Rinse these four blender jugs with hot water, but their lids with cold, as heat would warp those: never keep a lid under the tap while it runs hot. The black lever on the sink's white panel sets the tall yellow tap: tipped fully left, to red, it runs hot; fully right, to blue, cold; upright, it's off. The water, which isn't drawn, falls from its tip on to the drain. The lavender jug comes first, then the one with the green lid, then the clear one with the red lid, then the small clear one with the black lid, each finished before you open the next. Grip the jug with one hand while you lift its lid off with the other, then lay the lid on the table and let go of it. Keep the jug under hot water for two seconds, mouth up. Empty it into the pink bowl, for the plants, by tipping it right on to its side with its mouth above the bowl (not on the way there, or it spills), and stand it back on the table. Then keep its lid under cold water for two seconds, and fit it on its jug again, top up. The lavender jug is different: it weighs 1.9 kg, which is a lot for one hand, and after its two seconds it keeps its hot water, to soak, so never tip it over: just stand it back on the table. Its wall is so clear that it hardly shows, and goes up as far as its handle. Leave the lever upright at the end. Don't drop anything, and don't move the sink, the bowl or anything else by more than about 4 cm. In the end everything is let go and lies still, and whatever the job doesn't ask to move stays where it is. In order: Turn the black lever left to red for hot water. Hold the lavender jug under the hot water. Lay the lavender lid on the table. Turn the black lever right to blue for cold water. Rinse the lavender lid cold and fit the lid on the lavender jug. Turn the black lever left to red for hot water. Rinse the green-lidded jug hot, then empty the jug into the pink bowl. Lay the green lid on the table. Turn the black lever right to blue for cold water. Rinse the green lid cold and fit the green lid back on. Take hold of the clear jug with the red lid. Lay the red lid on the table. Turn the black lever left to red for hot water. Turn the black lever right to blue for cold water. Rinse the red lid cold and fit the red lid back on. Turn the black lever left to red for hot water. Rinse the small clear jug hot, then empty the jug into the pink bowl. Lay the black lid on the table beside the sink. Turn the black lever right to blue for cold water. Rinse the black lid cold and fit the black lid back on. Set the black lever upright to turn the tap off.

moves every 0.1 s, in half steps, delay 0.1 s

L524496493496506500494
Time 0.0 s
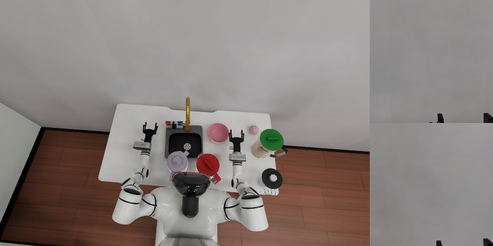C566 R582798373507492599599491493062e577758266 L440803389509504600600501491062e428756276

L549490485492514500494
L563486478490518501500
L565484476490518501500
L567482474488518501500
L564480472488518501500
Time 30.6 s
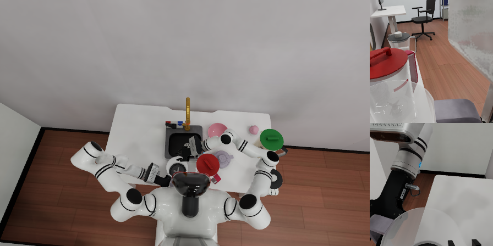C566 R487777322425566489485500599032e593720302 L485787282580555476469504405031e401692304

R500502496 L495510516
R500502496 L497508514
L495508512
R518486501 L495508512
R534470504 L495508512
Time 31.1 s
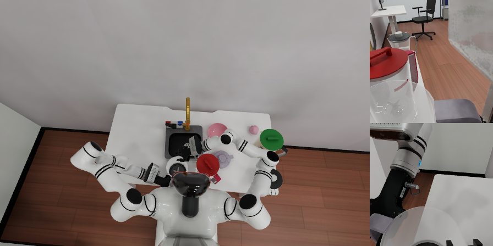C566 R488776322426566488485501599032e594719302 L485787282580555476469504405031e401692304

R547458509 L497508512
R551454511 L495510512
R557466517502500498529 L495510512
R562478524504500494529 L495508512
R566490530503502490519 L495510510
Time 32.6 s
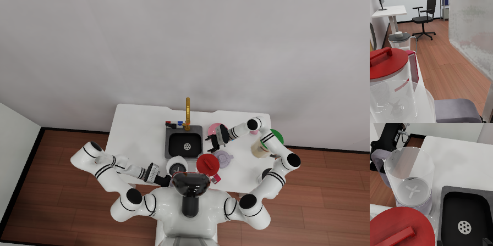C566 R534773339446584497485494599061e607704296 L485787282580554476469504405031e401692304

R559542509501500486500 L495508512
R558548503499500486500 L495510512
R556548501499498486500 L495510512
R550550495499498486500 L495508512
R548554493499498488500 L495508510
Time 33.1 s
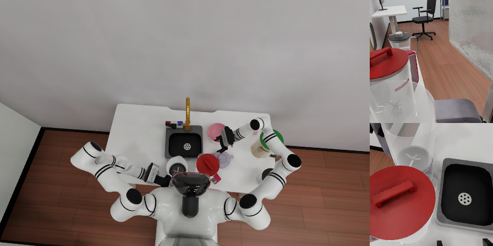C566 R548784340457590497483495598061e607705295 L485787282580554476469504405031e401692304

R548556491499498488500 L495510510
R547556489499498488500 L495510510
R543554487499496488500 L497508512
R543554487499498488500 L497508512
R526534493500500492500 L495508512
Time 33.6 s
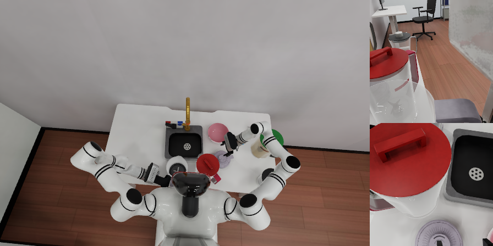C566 R559798337467594496479497598061e608709294 L485787282580555476469504405031e401692304

R522530493498498494500 L495510510
R522532495500498494500 L495510510
R527532490500498492500 L495508510
R518520493 L497508512
R512518495 L497508512
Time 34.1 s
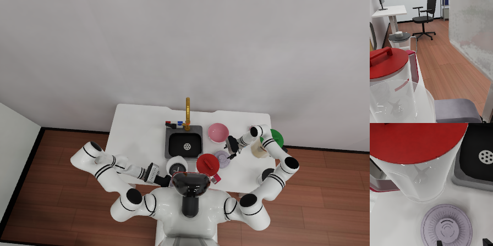C566 R565805335471596495477499597061e608711293 L485787282580555476469504405031e401692304

R512518497500500496500 L495508510
R514518495 L495510510
R508514498 L495510510
R510512497500500498500 L495508512
R510512495 L497508512
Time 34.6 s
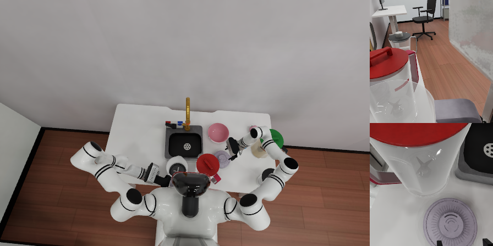C566 R568808334473596494477499597061e608712293 L485787282580555476469504405031e401692304

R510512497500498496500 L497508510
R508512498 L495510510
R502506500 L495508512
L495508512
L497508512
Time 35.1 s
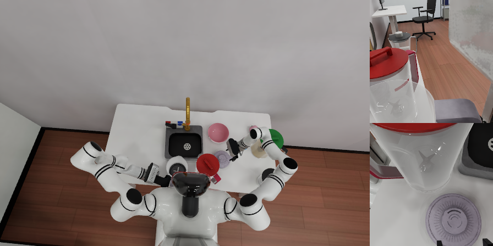C566 R569810334475597494476500597061e608714293 L485787282580555476469504405031e401690304

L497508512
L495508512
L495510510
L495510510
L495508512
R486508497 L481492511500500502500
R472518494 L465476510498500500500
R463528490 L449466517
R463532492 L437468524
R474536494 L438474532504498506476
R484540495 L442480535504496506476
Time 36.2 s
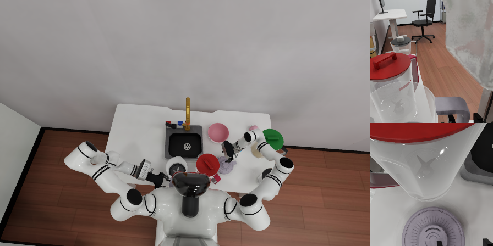C566 R561818332475597494476500597061e605718294 L473778286581554476469503405015e399682301

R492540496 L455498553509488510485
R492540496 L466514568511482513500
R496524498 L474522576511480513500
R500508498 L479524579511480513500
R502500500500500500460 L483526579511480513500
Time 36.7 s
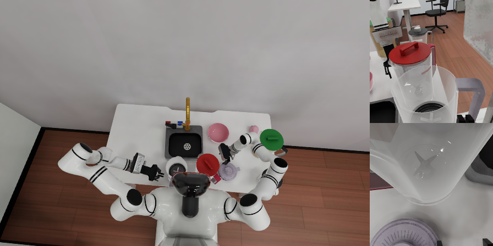C566 R560824332475597494476500597061e602722294 L467779300579560490481508402005e399677298

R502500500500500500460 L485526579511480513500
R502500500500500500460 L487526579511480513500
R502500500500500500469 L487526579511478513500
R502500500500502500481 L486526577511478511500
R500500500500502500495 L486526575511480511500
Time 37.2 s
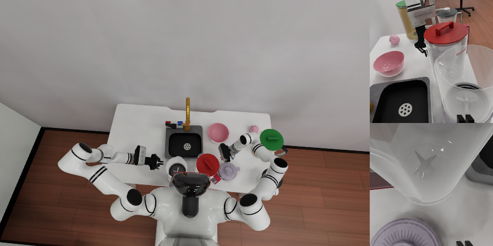C566 R560824332475597494476500597000e602722294 L466784319574567509497516401005e399677298

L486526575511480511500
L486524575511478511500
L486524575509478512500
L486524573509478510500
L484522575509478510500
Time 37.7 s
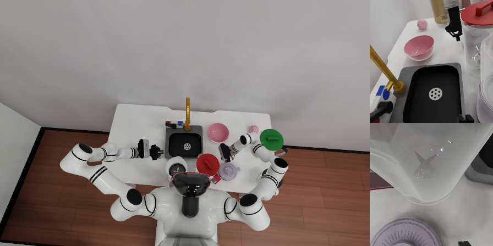C566 R560824332475597494476500597000e603722294 L464789337566570527512525404005e398681298

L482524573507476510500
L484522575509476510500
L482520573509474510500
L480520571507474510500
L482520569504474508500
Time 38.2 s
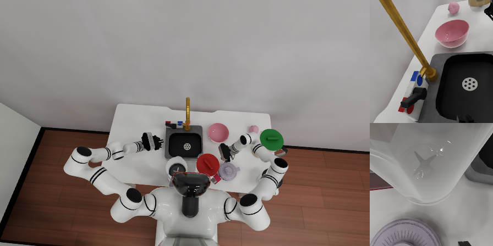C566 R560824332475597494477500597000e603722294 L462793356554571545528535411005e394693295

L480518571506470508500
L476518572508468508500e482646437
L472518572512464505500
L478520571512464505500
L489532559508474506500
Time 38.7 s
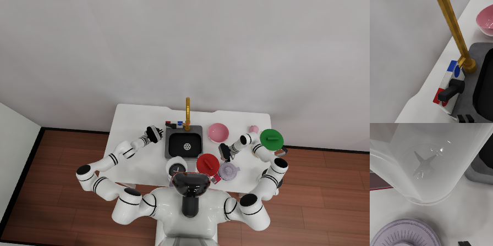C566 R560824332475597494477500597000e603722294 L460796374536568564548545425005e393720287

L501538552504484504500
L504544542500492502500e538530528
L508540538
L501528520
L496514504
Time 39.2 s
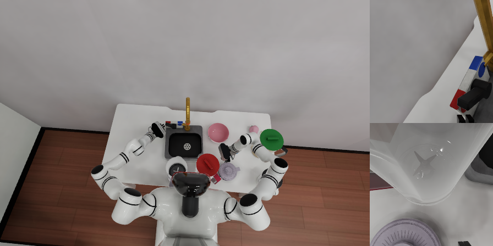C566 R560824332475597494477500597000e603722294 L462803385532566568552548429005e402732290

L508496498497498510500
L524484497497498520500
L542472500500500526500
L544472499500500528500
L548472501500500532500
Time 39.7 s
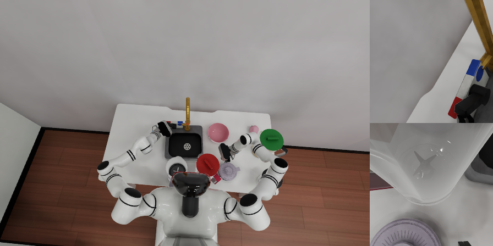C566 R560824332475597494477500597000e603722294 L469798385518572568543556429005e412732298

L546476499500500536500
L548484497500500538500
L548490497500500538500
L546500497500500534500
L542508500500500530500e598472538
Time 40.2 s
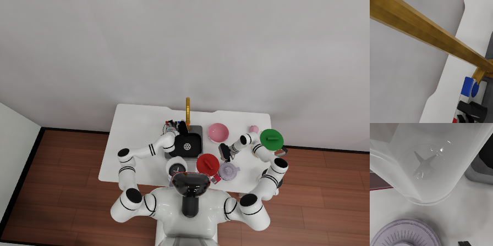C566 R560824332475597494477500597000e603722294 L482796385496573568524567429005e434730310

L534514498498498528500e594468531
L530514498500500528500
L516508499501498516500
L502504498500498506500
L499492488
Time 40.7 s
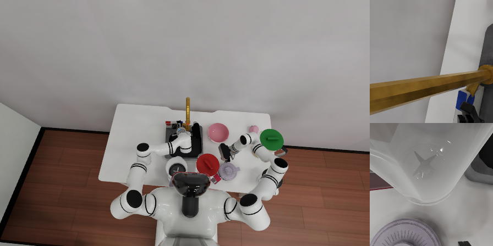C566 R560824332475597494477500597000e603722294 L487797385485572568514570430004e448726315

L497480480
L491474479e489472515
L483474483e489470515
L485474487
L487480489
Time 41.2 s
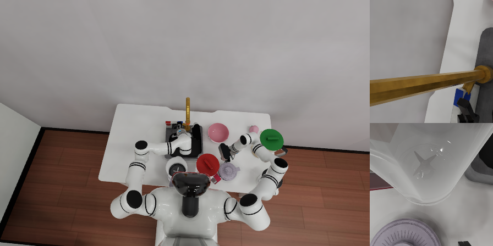C566 R560824332475597494477500597000e603722294 L488792380487572568514569429004e447723316

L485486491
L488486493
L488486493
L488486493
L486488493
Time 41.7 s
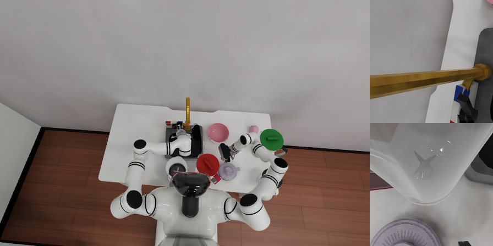C566 R560824332475597494477500597000e603722294 L487788378487572568514569429004e446722317

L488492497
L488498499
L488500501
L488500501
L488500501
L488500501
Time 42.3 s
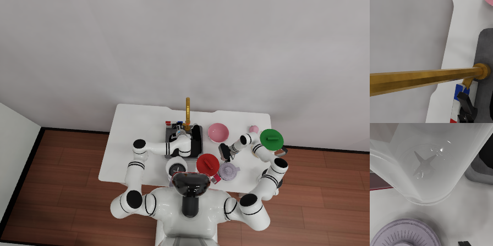C566 R560824332475597494477500597000e603722294 L487788378487572568514569429004e445721317

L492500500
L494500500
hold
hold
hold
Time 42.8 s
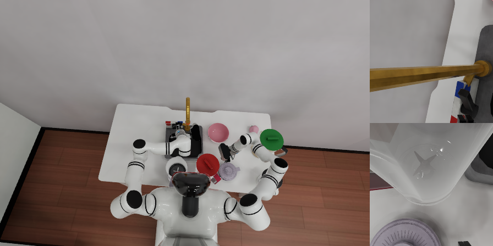C566 R560824332475597494477500597000e603721294 L486788378486572568514569430004e444721317

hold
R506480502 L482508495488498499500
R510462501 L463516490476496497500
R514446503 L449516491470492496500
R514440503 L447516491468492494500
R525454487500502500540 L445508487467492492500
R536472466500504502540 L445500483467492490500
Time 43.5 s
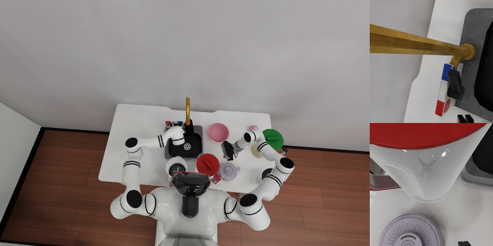C566 R563812331475597495477500597008e608715291 L474792374486588546519548414004e436717318

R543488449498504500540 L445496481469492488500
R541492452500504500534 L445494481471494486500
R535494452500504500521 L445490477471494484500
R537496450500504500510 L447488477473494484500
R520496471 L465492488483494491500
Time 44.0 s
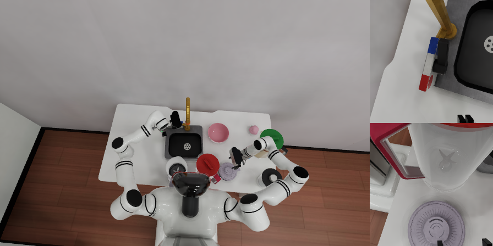C566 R574811318475597495481501598060e617710280 L460790367496598519526519405004e424712317

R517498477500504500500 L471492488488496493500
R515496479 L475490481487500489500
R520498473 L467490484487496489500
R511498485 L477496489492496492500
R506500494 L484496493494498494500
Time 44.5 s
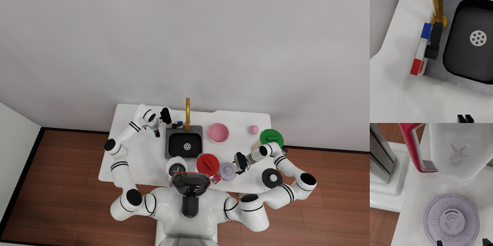C566 R578810313475597495482501598060e620708275 L454788364503599510528509404004e419710315

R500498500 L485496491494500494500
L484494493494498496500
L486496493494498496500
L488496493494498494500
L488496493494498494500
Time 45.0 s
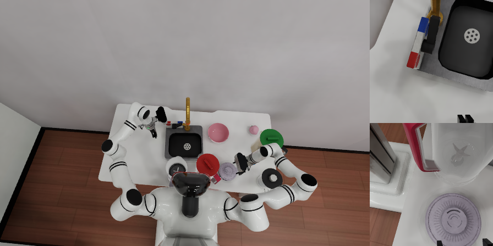C566 R578810313475597495482500598060e620708274 L451787362507600504529502404004e417709314

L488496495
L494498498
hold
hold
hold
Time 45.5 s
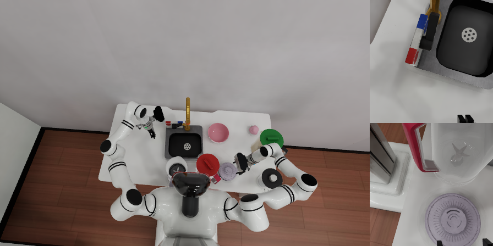C566 R578810313475597495482500598060e620708274 L449787361508600502529500404004e416709314

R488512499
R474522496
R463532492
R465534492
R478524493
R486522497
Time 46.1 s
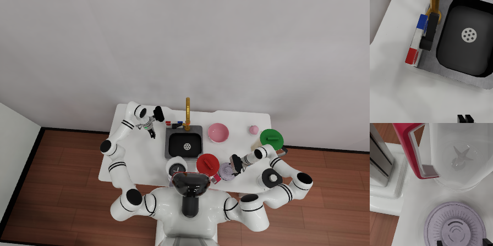C566 R571816312474597495483500598060e618712276 L449787361508600502529500404004e416709314

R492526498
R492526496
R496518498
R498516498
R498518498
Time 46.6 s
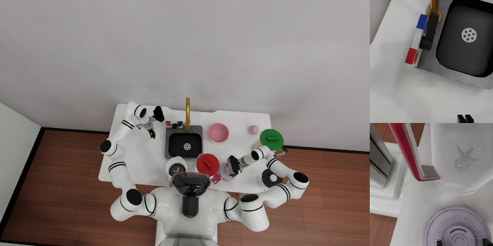C566 R569821312474597495483500598060e617716277 L449787361508600502529500404004e416709314

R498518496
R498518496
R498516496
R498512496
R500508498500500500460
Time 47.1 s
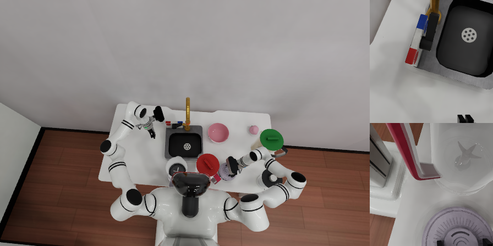C566 R568824312474597495482500598060e616718277 L449787361508600502529500404004e416709314

R502504498500502500460
R502502500502500500460
R502500496500502500460
R502500496500500500460
hold
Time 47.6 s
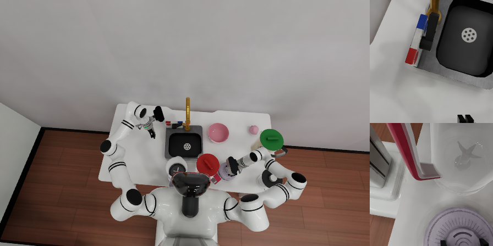C566 R569824311474597496483499599050e617717277 L449787361508600502529500404004e416709314

hold
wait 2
R500476500
R500450500500502500490
R499438512502504500490
R497440522504504500490
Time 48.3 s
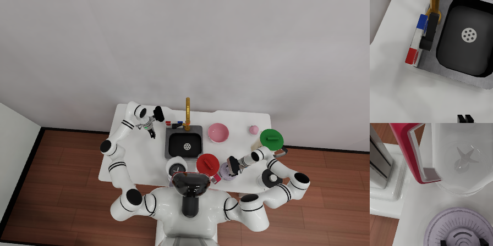C566 R569816311474597496485500599050e618713277 L449787361508600502529500404004e416709314

R490452543506508502490
R487462559506510502490
R482470567508512502490
R478472567508514502490
R468476564506514504490
